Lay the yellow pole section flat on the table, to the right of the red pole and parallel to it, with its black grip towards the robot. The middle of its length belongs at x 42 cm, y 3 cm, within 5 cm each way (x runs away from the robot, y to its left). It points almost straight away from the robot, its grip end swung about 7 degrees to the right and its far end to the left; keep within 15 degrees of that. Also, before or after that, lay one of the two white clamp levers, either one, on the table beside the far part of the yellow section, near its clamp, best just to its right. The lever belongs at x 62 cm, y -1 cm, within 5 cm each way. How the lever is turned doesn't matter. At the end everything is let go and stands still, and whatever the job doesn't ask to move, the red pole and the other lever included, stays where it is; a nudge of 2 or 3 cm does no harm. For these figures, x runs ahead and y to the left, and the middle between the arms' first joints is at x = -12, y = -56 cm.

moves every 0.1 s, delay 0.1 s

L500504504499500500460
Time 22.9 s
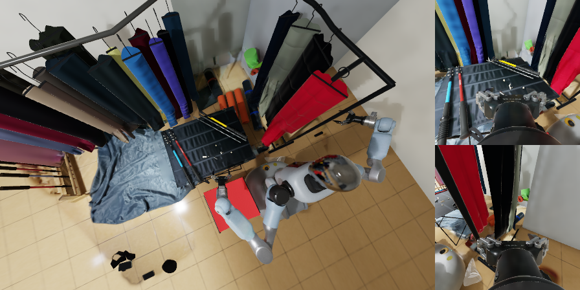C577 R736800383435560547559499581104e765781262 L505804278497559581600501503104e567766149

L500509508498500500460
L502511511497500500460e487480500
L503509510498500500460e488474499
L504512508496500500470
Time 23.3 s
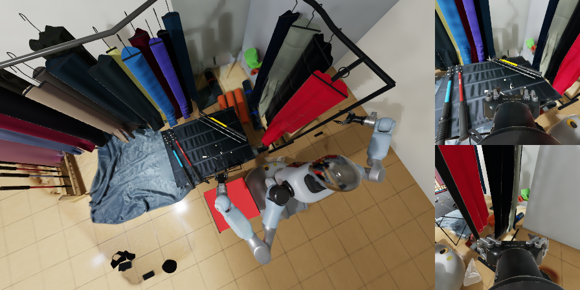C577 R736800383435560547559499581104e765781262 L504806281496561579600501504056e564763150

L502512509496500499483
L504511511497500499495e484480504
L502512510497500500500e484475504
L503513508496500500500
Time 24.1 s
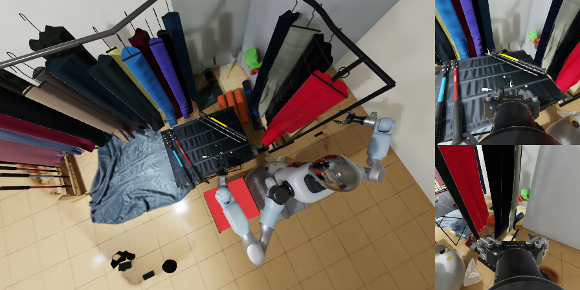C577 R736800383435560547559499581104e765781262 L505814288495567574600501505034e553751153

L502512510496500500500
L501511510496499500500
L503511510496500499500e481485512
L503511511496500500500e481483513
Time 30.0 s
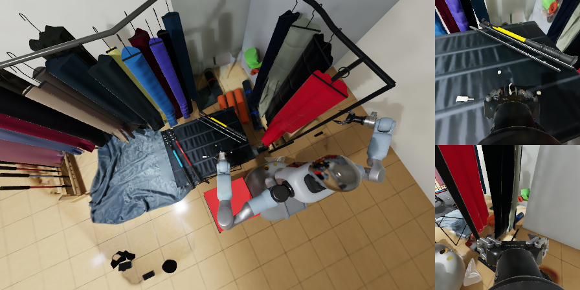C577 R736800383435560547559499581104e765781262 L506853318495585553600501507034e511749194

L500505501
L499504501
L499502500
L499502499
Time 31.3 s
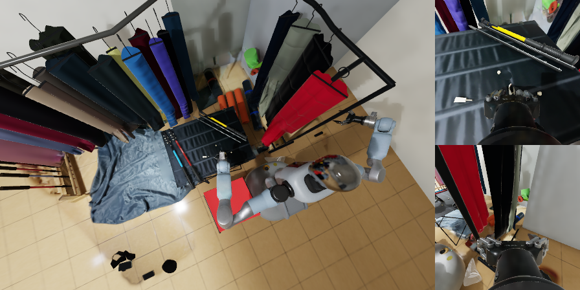C577 R736800383435560547559499581104e765781262 L506855319495585553600501507015e510749195

L499499500500500500492
L499499500500500500492
L499499500500500500492
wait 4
L498488501
L498477502
L489468514502499500492
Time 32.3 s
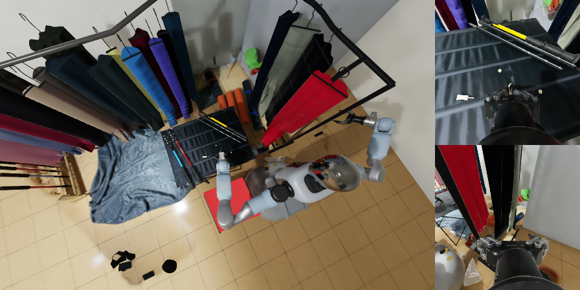C577 R736800383435560547559499581104e765781262 L505855317495586551600501507008e511749195

L480466522502498500492
L478477520502498501492
L484488516502498501492
L489495512
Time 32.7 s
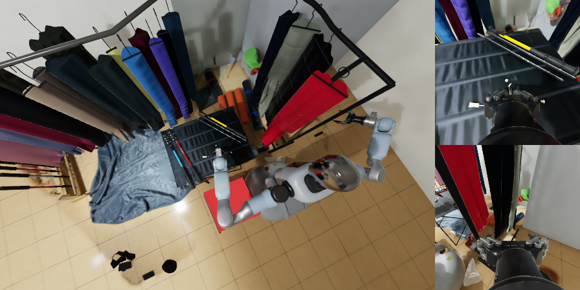C577 R736800383435560547559499581104e765781262 L498844322494585552599501510008e510749196

L488494513501498500492
L488494512
L488494512501498501492
L488494512
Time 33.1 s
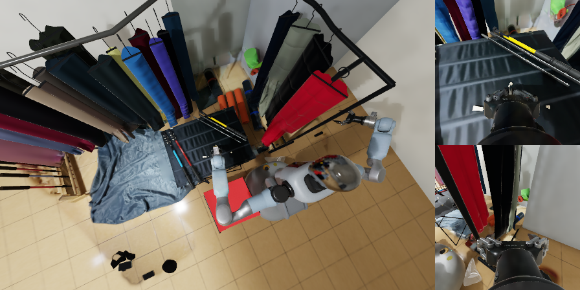C577 R736800383435560547559499581104e765781262 L493843325493586551599501513008e509750199

L492494511502499500492
L490495511502498500492
L489496512501498500492
L488496513501498500492
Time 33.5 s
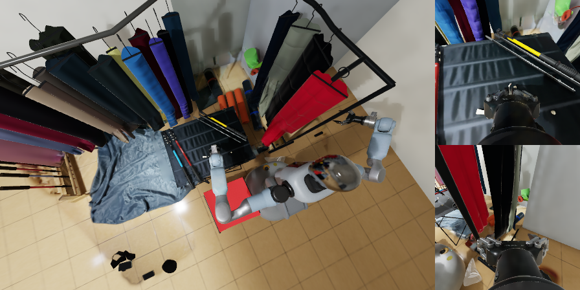C577 R736800383435560547559499581104e765781262 L489843328491586551599501516008e508750202

L488496513501498500492
L488496512501498501492e496494512
L488496512501497501492e496493512
L487496512
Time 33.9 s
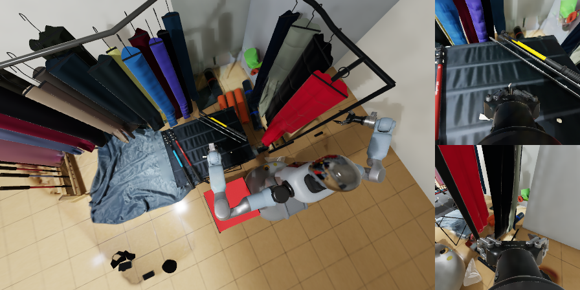C577 R736800383435560547559499581104e765781262 L484843332489586551598501519008e506750207

L491496511501499500492
L490497510501498500492
L490497511501498500492
L488497512501498500492
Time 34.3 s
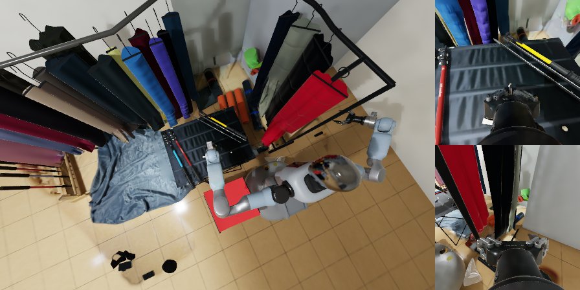C577 R736800383435560547559499581104e765781262 L479842335488586550598501522008e505749210

L488497512501497500492
L488497512501497501492
L489498512501498501492e498491513
L489498512501498500492e498490514
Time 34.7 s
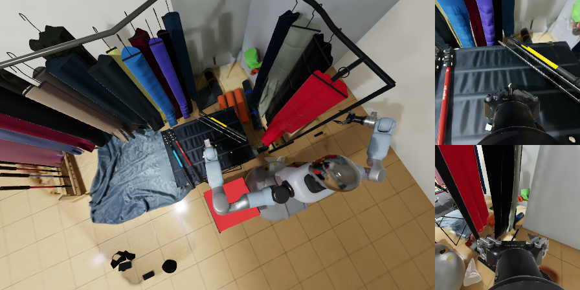C577 R736800383435560547559499581104e765781262 L475842338486586550597501526008e504749214

L489496509
L490496510502498500492
L489497511501498500492
L489498511501498501492
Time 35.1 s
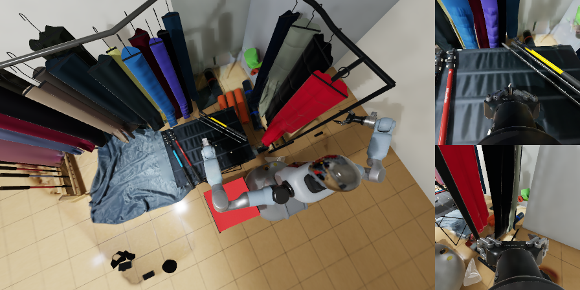C577 R736800383435560547559499581104e765781262 L471842341485585550596501528008e503746218

L489499511501498500492e499490516
L489499511501498500492e499488517
L486496511500498501492
L487496512501497501492
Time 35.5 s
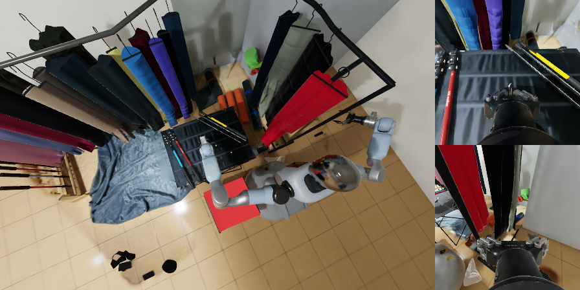C577 R736800383435560547559499581104e765781262 L465842344483585549595501532008e503743225

L490497510
L491499509500499500492
L490499510500498500492e501490517
L489498512e501488519
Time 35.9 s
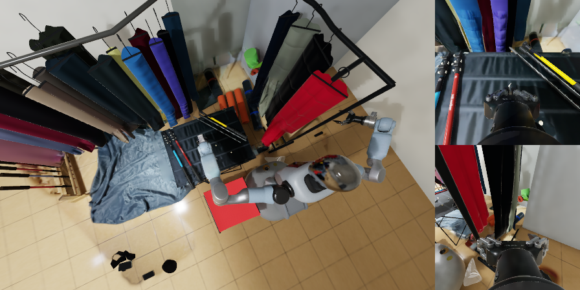C577 R736800383435560547559499581104e765781262 L461842347481585548594501535008e503742229

L487497511501498501492
L486496511
L487498511501498500492
L488499511e502492519
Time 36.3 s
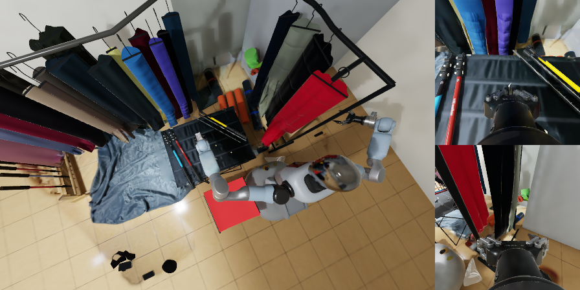C577 R736800383435560547559499581104e765781262 L456842351480585548593501538008e503740236

L491499509500499500492e503490517
L489497508
L488497510501499501492
L488499511
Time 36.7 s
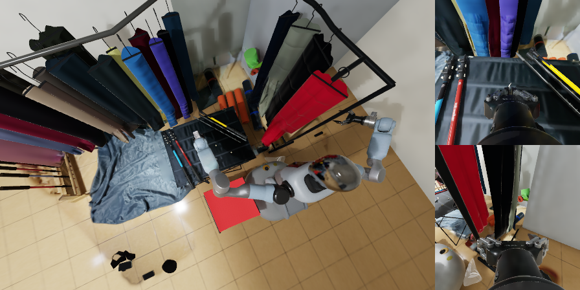C577 R736800383435560547559499581104e765781262 L451842354479585548592501539008e504738242

L489501511e504495520
L488499512e505494522
L486498510500499501492
L485498511
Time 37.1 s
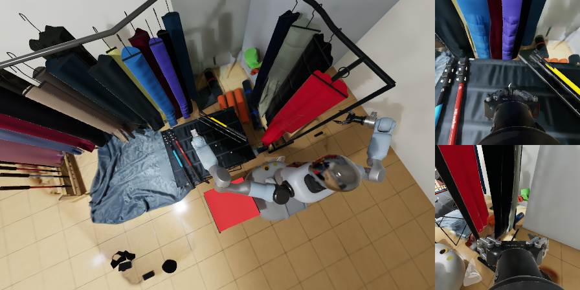C577 R736800383435560547559499581104e765781262 L447842357479585548592500540008e505737250

L491501508
L491502508
L491504510e506501519
L490505510e507502522
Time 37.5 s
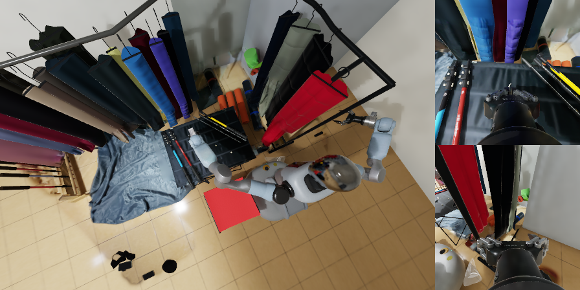C577 R736800383435560547559499581104e765781262 L443843359478585547591501541008e506738254

L488505508
L488505507
L491505508
L492504507
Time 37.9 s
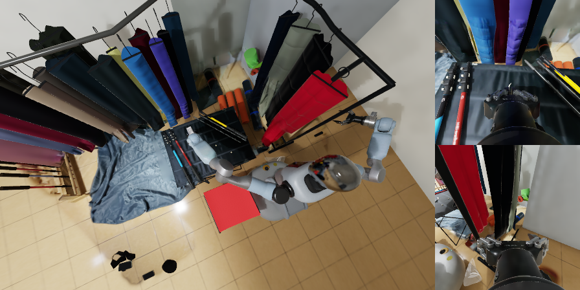C577 R736800383435560547559499581104e765781262 L438845363478585547591501541008e508741263

L494504507
L496502506
L499504505e504501510
L500505505e504501509
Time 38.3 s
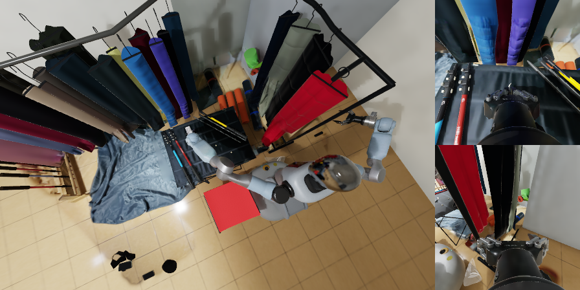C577 R736800383435560547559499581104e765781262 L436847364478585548591500541008e510745267

L499506503
L499505503
L500506503
L501505504
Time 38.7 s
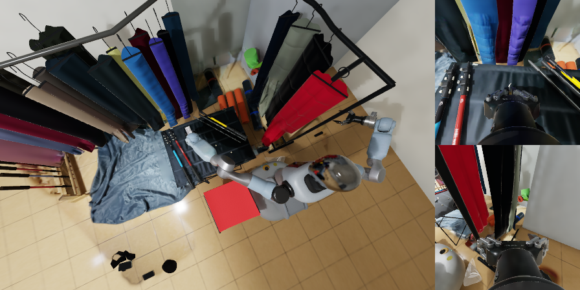C577 R736800383435560547559499581104e765781262 L435849364478585547591501541008e511746269

L501504504
L502504505
L502504505
L502504505
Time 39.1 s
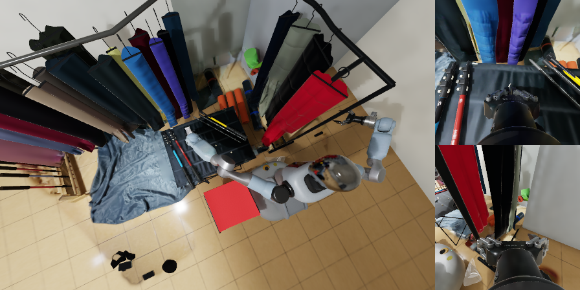C577 R736800383435560547559499581104e765781262 L434851364478585547591501541008e511748270

L501504505e504501507
L501504504e504501508
L499505501
L500505502
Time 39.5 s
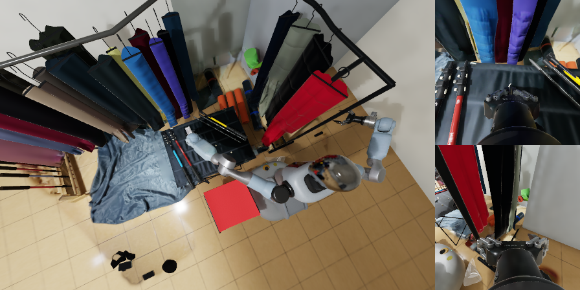C577 R736800383435560547559499581104e765781262 L434853365478585547591501541008e512749272

L501504504
L502502504
L502500503
L502500503
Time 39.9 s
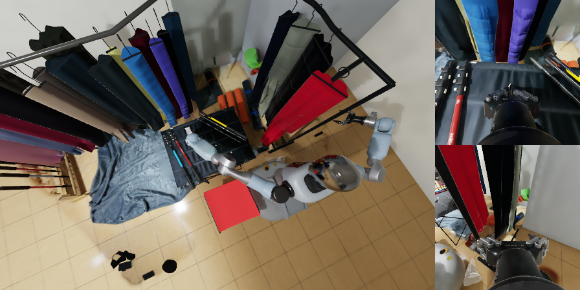C577 R736800383435560547559499581104e765781262 L434854365478585547591501541008e513751273

L502500503
L502500503
L502500503
L502500502
L501501501
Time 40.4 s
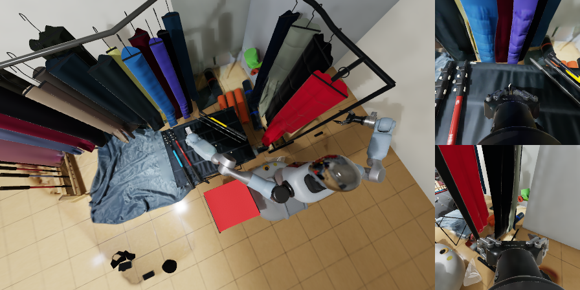C577 R736800383435560547559499581104e765781262 L434854365478585548591501541008e513751273

L501500501
hold
hold
L500500500500500500527
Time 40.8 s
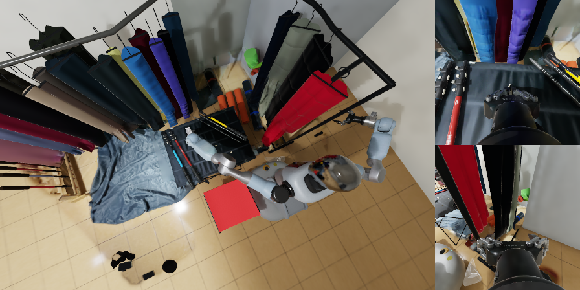C577 R736800383435560547559499581104e765781262 L434854366478585548591501541008e513751273

L500500500500500500527
L500500500500500500522
L500500500500500500507
hold
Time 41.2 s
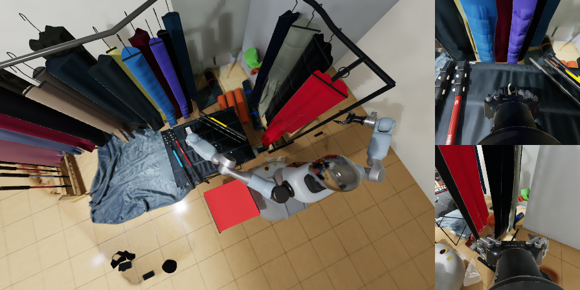C577 R736800383435560547559499581104e765781262 L434854366478585548591501541033e513750273

hold
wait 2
L502487498
L504474497
L517466498501497501500
